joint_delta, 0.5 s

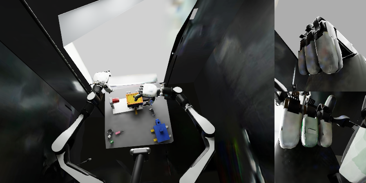R joints -13 -75 100 -71 61 22, 466 -8 195, -69 58 -44, -43 -81 -39, 51, tips 46 106 72, 52 32 80, 23 78 2, 36 76 -13, 48 75 -28. L joints 1 -67 81 71 21 -24, 617 195 207, 28 -69 -67, 96 16 24, 91, tips 26 -135 67, 32 -20 75, 9 -85 -1, 27 -83 -16, 40 -82 -29. Camera 74 8 1189, 43 0 -90, -4 -100 -2

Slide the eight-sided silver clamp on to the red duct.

R548428490415558427497t500500500i500500500l500500500 L500500500500499500505t500501500i500499500
